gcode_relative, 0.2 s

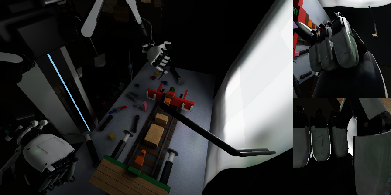R 355 -359 231, 20 0 -98, -97 -13 -20, 0, tips 39 80 63, 39 56 67, 23 74 8, 39 72 -5, 53 72 -17. L 402 320 201, 36 -15 -92, 49 -81 32, 16, tips 32 -94 69, 31 -51 72, 20 -74 9, 32 -73 -5, 47 -73 -20. Camera 619 -317 679, -32 60 -73, 88 47 0

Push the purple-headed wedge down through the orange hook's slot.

T2 G91 G1 X16.5 Y-9.2 Z12.8 A3.7 B-5.2 C-4.0 S0.0
